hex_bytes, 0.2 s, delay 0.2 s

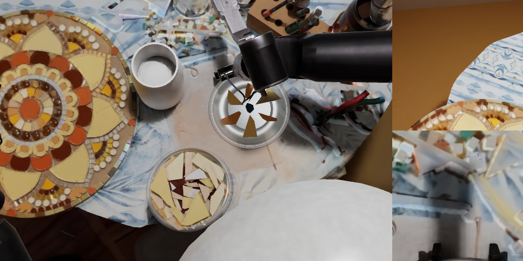R 82 1004 297, -10 96 25, 93 0 38, 51. L -403 841 209, -34 60 72, 90 -1 43, 69. Camera 1019, 0 99 16, 100 0 0

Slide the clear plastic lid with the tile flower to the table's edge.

7E47FD7F1800800800403800800800800800800000
